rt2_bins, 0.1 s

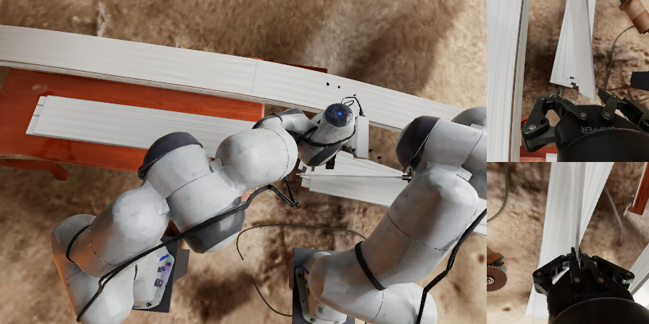R 384 -669 -97, 21 13 -97, 97 6 22, 9. L 424 -318 28, 6 -24 -97, -100 5 -8, 88. Camera 90 -23 948, 28 2 -96, 8 -100 0

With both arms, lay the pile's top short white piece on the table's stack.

0 134 129 135 128 137 124 254 128 128 128 128 128 128 1
